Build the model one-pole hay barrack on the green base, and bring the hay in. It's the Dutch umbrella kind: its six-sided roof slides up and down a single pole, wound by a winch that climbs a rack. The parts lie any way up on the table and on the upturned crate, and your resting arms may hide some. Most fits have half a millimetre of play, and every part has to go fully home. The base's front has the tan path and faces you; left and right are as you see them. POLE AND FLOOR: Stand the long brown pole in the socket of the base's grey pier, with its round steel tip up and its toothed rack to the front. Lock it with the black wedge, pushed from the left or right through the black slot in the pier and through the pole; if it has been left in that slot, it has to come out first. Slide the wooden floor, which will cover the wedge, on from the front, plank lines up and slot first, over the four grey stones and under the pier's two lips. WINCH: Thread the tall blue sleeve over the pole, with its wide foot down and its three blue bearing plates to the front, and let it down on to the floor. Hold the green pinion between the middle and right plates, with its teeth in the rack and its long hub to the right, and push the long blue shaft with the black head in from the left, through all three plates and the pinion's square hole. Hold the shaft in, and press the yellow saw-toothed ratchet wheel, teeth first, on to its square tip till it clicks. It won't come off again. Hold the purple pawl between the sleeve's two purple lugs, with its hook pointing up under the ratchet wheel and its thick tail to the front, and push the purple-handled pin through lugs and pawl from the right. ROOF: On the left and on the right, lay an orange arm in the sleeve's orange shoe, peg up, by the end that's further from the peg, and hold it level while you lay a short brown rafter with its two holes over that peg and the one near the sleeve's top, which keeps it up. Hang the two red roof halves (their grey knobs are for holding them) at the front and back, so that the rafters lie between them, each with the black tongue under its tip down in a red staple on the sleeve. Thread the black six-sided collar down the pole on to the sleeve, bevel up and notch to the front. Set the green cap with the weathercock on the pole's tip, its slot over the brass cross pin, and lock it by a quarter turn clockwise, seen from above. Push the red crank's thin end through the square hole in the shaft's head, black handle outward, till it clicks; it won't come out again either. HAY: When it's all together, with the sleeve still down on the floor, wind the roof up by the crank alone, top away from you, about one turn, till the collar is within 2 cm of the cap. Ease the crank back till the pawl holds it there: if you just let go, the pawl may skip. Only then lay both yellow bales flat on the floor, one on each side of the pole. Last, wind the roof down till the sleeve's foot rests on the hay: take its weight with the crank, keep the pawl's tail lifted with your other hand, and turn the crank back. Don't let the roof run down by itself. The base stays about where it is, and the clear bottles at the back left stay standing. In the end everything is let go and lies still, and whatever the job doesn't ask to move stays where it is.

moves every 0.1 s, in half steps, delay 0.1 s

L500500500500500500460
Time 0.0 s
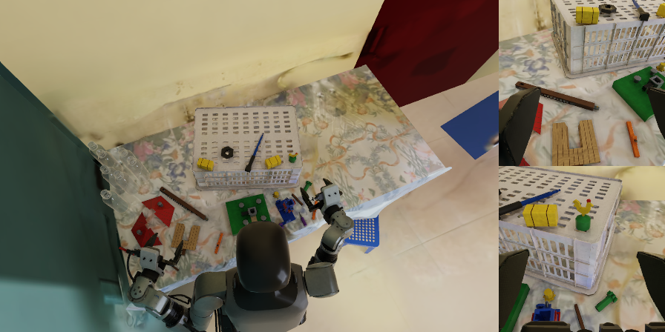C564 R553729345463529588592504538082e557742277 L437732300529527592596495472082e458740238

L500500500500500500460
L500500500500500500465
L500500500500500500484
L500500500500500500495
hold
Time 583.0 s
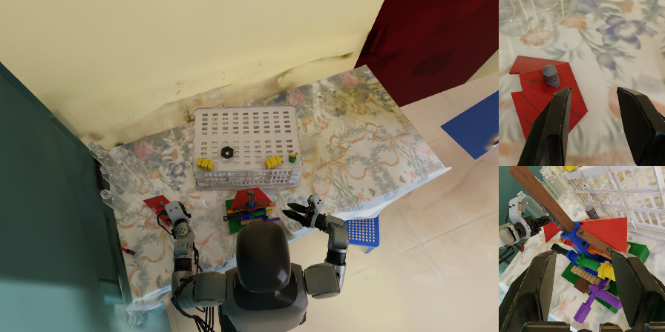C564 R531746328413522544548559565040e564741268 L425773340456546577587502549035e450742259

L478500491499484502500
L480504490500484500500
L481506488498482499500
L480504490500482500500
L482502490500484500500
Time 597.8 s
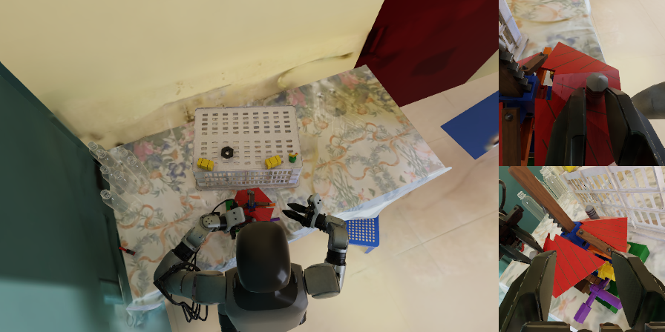C564 R531746328413522544548559565040e564741268 L504753319586549517519500402015e439730272

L499494510e502496513
L500494506
L500494506
L501492509
L500492508
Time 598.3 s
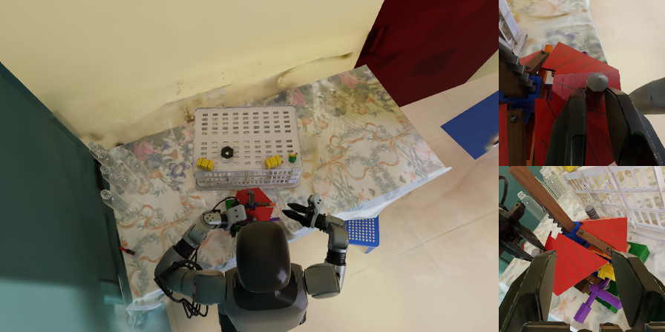C564 R531746328413522544548559565040e564741268 L504754319585550516519499402015e439729274

L500492508
L500492508
L500492508
L500492508
L500492508
L500494508
L498496506
L499496504
L499496504
L499496504
L499496504
L499496504
L499496504
hold
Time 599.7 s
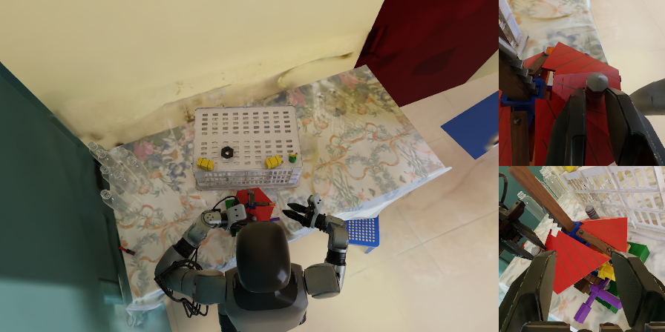C564 R531746328413522544548559565040e564741268 L504753320585550516519499402015e439729275

hold
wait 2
L500504506e503502505
L499514516498502499490e509504513
L498520520e512506516
L498518512e507506511
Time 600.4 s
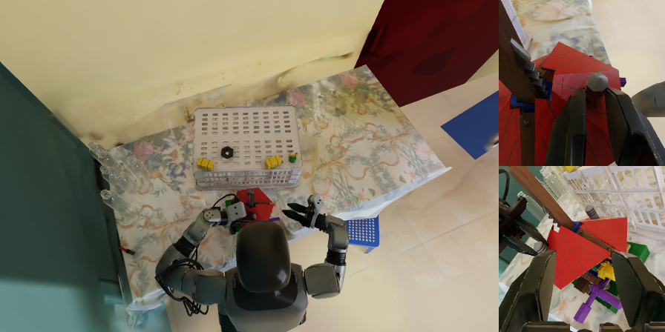C564 R531746328413522544548559565040e564741268 L504754323586549516519499402015e440730276

L499512502
L500506500
L502504501
L502504501
L501504498
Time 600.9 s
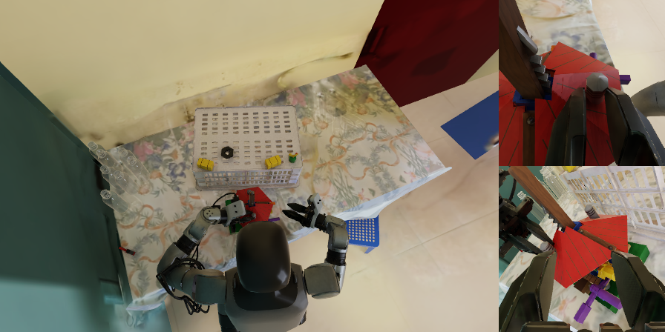C564 R531746328413522544548559565040e564741268 L504755323586549515518498402015e440730276

L501504498
L501504498
L501504498
L501504498
L501504498
L501504498
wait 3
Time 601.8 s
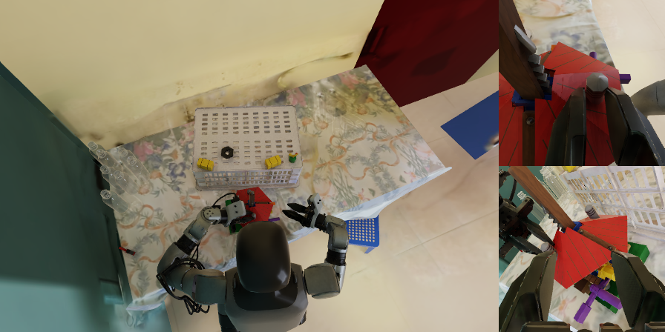C564 R531746328413522544548559565040e564741268 L504755323585550515518499402015e440730276

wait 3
L500504500
L500508500
L500506500
L499506502
L499508502
L499508502
L500508500
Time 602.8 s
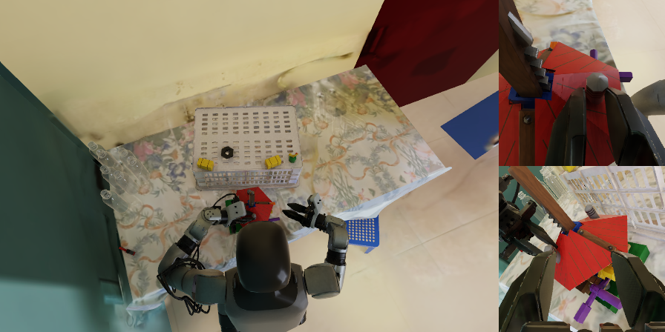C564 R531746328413522544548559565040e564741268 L504757323585550515518499402015e441731276

L500508500501500503490
L500506500
L500506500
L499508502
L499508502
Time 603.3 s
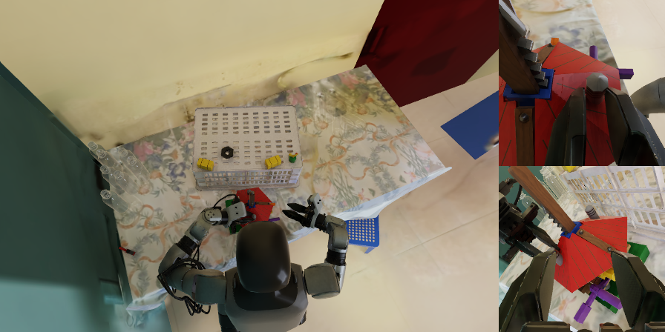C564 R531746328413522544548559565040e564741268 L504758323585550515518499402015e441731276

L500510500
L500508500
L500506500
L498504499
L498504499
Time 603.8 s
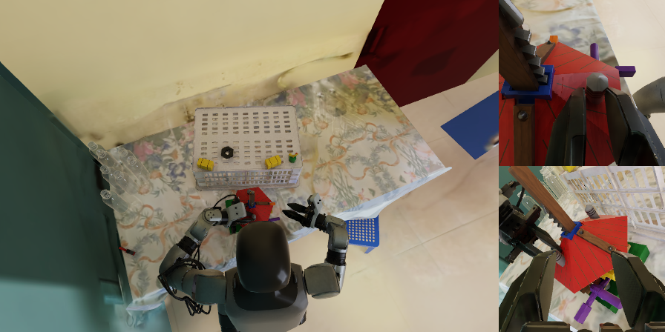C564 R531746328413522544548559565040e564741268 L504759323585550515518500402015e441732276

L500504500
L500504500
L498504499
L498504499
L500504500
L500504500
L498504499
L498504499
L500504500
L500504500
L498504499
L500502500
L500500500
L500500500500500500514
L500500500500500500507
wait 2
